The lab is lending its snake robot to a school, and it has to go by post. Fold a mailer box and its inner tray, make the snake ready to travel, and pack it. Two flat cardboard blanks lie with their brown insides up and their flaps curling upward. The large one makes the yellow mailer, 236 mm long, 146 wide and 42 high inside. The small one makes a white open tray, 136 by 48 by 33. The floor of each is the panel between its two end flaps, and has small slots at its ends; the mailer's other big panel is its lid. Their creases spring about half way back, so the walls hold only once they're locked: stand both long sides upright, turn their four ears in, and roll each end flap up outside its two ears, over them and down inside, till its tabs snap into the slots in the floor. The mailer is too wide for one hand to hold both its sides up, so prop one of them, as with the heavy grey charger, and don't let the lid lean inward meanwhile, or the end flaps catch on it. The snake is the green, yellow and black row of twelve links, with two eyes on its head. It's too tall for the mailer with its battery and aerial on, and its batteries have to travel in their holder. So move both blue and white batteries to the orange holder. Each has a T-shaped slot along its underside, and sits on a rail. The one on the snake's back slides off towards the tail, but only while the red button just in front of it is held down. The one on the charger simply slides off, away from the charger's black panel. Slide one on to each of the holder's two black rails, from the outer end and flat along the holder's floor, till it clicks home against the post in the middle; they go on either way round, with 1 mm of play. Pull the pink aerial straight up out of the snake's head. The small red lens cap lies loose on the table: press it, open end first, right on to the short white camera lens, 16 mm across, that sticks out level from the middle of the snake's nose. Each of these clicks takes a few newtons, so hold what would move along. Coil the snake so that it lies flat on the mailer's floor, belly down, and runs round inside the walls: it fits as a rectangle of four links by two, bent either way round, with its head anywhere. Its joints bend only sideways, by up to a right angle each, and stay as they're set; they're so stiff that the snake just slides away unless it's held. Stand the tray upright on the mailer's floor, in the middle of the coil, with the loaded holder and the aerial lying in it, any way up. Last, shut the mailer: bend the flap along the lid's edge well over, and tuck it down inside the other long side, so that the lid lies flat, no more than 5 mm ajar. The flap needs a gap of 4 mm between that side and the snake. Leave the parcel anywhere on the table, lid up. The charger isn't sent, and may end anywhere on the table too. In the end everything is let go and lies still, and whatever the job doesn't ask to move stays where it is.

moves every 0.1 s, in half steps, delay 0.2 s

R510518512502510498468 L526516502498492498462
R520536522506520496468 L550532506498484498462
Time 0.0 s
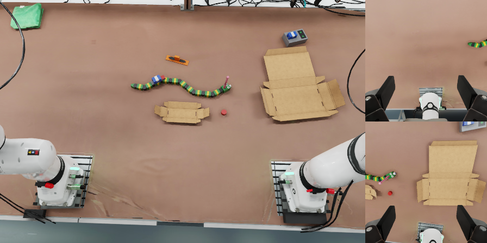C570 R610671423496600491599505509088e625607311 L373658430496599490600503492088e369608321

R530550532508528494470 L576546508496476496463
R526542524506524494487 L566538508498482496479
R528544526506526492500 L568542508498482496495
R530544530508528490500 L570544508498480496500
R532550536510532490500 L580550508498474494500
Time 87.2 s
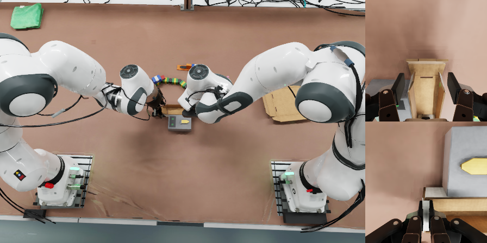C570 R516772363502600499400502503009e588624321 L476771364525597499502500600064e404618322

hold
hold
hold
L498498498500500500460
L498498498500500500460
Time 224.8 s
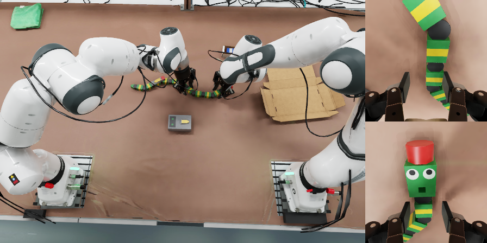C570 R542772387472595484545498411050e609624335 L506771391522595479565502576050e422643334

R504506504 L516512510
R504506504 L512506506
R504504502 L508502504
L504498500
L500496498
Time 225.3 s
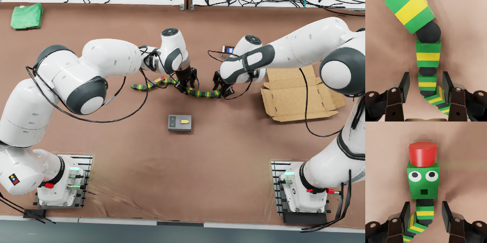C570 R543773388472595485546499411050e609624335 L509773393523595479566500575050e423645334

L498496498
L496496498
L496496498
L496496498
L496496496
L496496496
L496496496
L496496496
R500498500500500498460 L496496496500500500484
R500498500500500498460 L496498496500500500484
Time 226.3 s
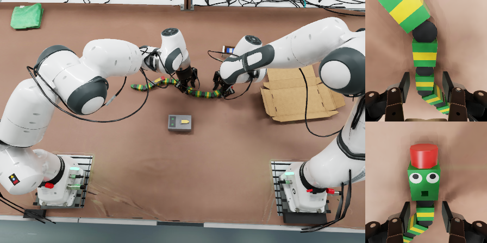C570 R543773388472595485547500412050e609624335 L509773393524595479566500575050e423646335

R500498500500500498460 L496498496500500500484
R502498500500500500469 L496498496
R502498500500500500475 L494498494
R502498500500502500475 L490498490
R502498498500508500475 L490500488
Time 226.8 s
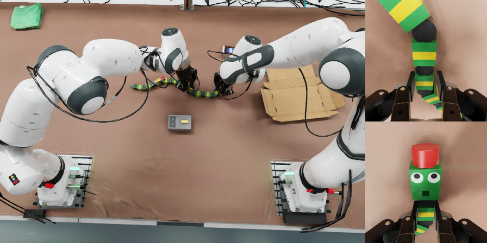C570 R542773388473595485547500412025e609624335 L509773393524595479566500575034e423645335

R504498496500516500490 L490500488
R504498494500528500490 L494500492
R506498490500538500490 L496500494
R506498486500544500490 L498502494
R508498482500546500490 L500502492
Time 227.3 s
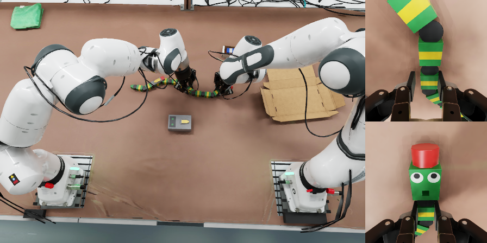C570 R542773389472595487540500408025e608624335 L508772392524595479566500575034e423644334

R508498480500548500490 L500502494
R508500478500548500490 L500502494
R508500478500548500490 L502502494
R508500478500548500490 L502502494
R508500478500546500490 L502502496
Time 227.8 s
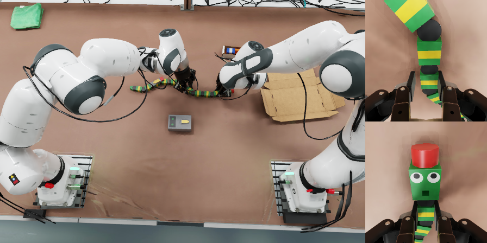C570 R542773387470595495515500401025e607623333 L507772392524595480566500575034e423644334

R508500478498544500490
R508500478498536500490
R508500478498532500490
R508500480498522500490
R508500482498516500490
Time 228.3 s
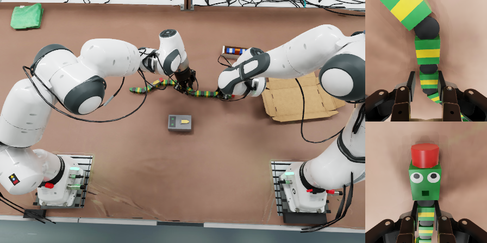C570 R542773386469595501495500400025e606622331 L507773391524595479566500575034e423643334

R508500482498512500490 L504500506
R508500482498510500490 L508500510
R508500482498510500490 L508500510
R508500484500510500490 L508500510
R508500484500508500490 L508500510
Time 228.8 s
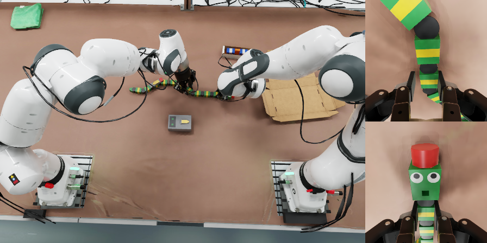C570 R542773386469595503490500400025e605621330 L507773391524595479566500575034e423643334

R508500486 L508500510
R508500488 L506500510
R508500492 L506500512
R506500494 L504504510
R504500496 L502506510
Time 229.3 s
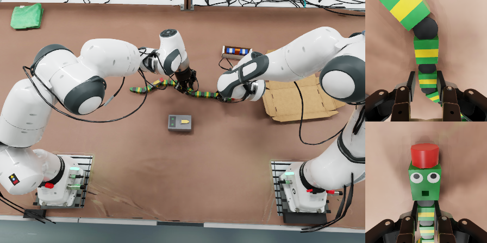C570 R543773384469595504486500401025e605621330 L508772391524595479566500575034e423644334

R504498498 L500508508
L498508506
L500506504
hold
hold
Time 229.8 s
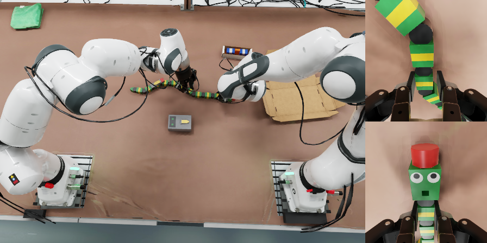C570 R543773384469595504486500401025e605621329 L508773392524595479566500575034e423644334

hold
hold
hold
hold
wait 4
R498498502500498500514 L498498496500498502466
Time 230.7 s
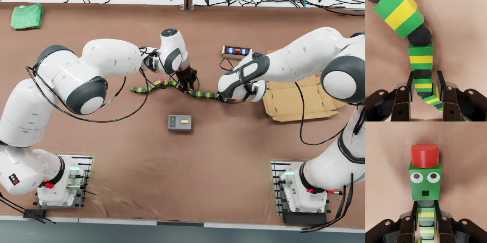C570 R544773384469595504486500401025e606621329 L509773393524595479566500575034e423645334

R500498500500498500509 L498498494500496502466
R500498502500500500509 L500498490500494502466
R498498504 L502496492502494500475
R498498520500492500500 L502496492502494500475
R498498536500484500500 L502496492502496500475
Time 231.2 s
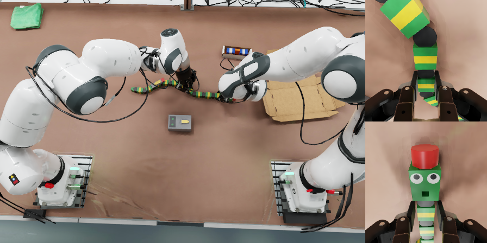C570 R544773384470595504486500401034e606621330 L509773392524595479565501576025e423645334

R498498550500474500500 L500498492
R496500560500468500500 L500498494
R492504562500464500500 L500498494
R486508566500462500500 L498498492
R480514568502460502500 L498496490
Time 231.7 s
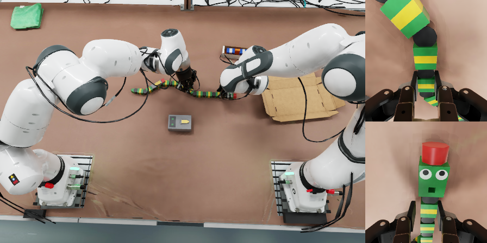C570 R545771388470595498503499400034e607621331 L509773392524595480563501578025e423645334

R476518570502460502500 L496496492
R472522570502460502500 L496496492
R470522570500460500500 L496496496
R466522570502460500500 L496496498
R464524570502460502500 L498498500
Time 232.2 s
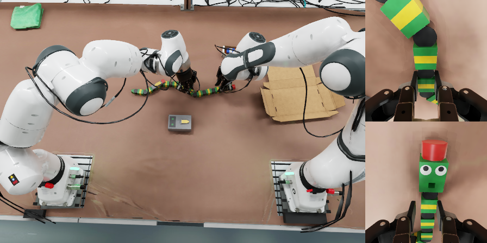C570 R543770396471595489530499405034e608624335 L509773391524595480563500578025e423644333

R462524568502460502500
R462526566502460502500
R458526564502462500500 L502496502
R456526562502462500500 L502496502
R464526550502472500500 L504496500
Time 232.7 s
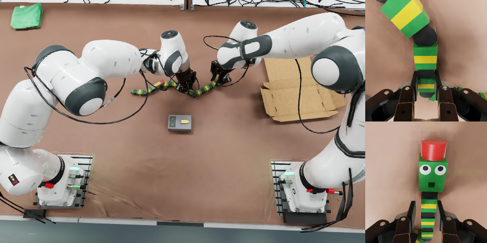C570 R539770402474595483553499415034e607629340 L508773391524595480563501578025e423644333

R462528546502474500500 L504496500
R462528540502476500500 L504496500
R462528536502478500500 L504496500
R462528536502480500500 L504496500
R462528532502482500500 L504498500
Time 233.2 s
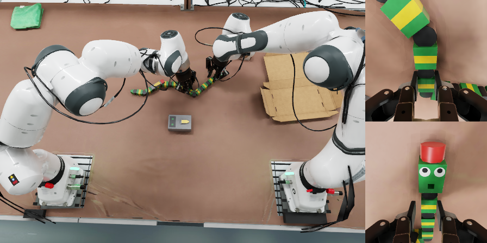C570 R536769408477595478568499427034e606635344 L508773391524595480563501578025e423644333

R468528528502488500500 L504498500
R472528524502492500500 L504498500
R476528520 L504498500
R484528512 L504498500
R490528508
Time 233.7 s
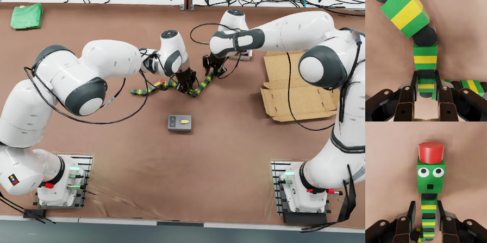C570 R533769410479595476575500433034e605638346 L508773391524595480563500578025e423644333

R494528502
R496528502
R494528502
R494528504
R494526506
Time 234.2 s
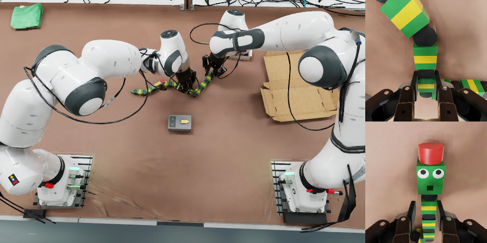C570 R533770410479595475575499434034e605638346 L509772391524595480563500577025e423644333

R494526506
R494526506
R494526506
R492520506
R492512506 L498504502
R492504506 L498504502
R494498508 L498504502
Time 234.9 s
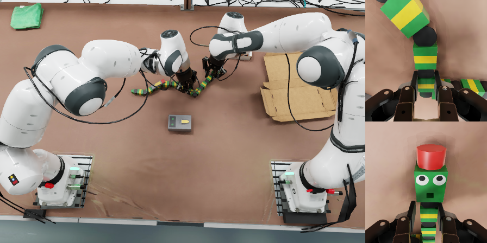C570 R533773410479595476575500434034e604640347 L509772391524595480563500577025e423644333

R496496508
R498496506
R500496504
hold
hold
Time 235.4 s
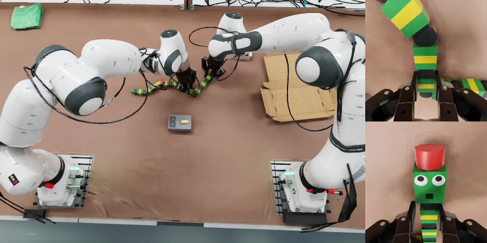C570 R532773410479595476576500434034e604640347 L509772391524595480563500578025e423644333

hold
hold
hold
hold
R502500496
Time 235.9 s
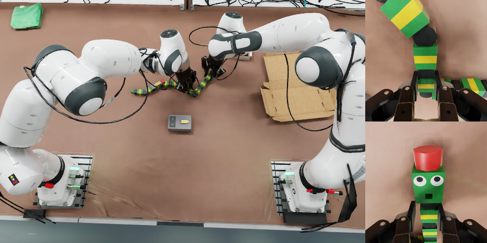C570 R532773411479595477575500434034e603640347 L509772391524595480563500578025e423644333

R502500496498500498516 L500502500500500500525
R502500496498500498516 L500502500500500500525
R500500496498500500515 L500502500500500500525
L500502500500500500518
L500502500500500500505
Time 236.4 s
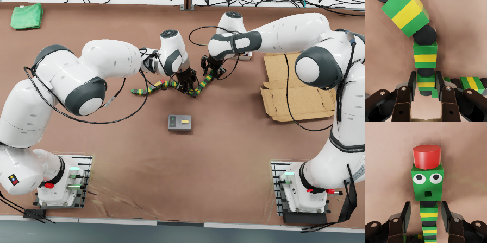C570 R532773411480595476575500434050e603640347 L509772391524595480563500578045e423644333

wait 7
R500476500
R500454500
R496442498500502500500 L500476502
R494438496 L500450502
R478444490500512500500 L492438500500498500500
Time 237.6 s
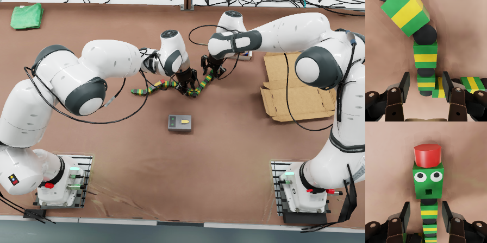C570 R532770411480595476575499434050e603640347 L509772391524595480563500578050e423643333

R462454484500520500500 L480432496
R436468476500530500500 L456442494500494502500
R416476472500538502500 L432454492500490504500
R428484478502532502500 L432470488500490504500
R434486482502530502500 L414476485500486504500
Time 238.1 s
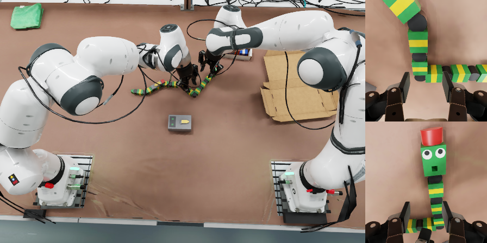C570 R525763410478595478566498425050e602637344 L509764393526595481561499579050e421640332

R442488488502532502500 L402478485500482502500
R440488492502534502500 L388478483500478500500
R456492496504526500500 L406478483500482500500
R452494496504526500500 L402474479500482500500
R446494496504530502500 L400472479500480500500
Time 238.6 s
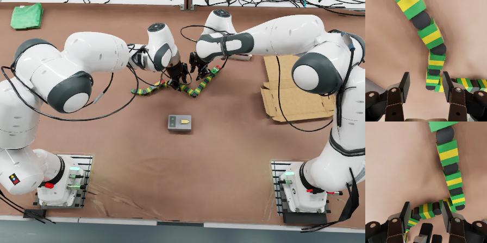C570 R512762407474595482551498414050e597637342 L496763394526595483552501585050e416632330

R436494496502534502500 L390474479500478498500
R450496498502526502500 L408476479502482498500
R446498498502526502500 L404476479502482500500
R442502500502528502500 L400478479502482498500
R432506500502532502500 L390480479502480498500
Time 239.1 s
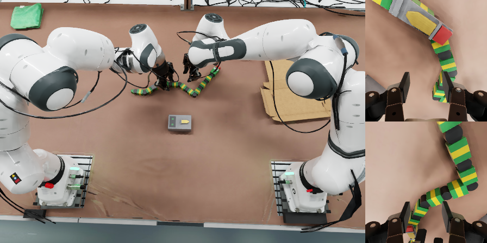C570 R504761404472595487538498407050e593637339 L483762394528595486542501591050e410626328

R444506502504526502500 L408482479502486498500
R440508502504526502500 L404484479502486498500
R438510502504530502500 L402486479502484498500
R434510502502532502500 L398488481502482498500
R446508504502526504500 L412488481502486500500
